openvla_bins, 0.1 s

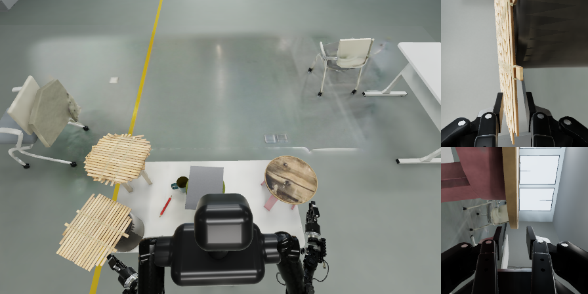R 505 316 1201, 22 -80 55, 3 -56 -83, 31. L -533 540 1063, -79 -41 46, 14 62 78, 27. Camera 1431, 2 -52 -85

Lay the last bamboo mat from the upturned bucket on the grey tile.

128 128 128 128 128 128 93 125 127 129 130 126 129 80
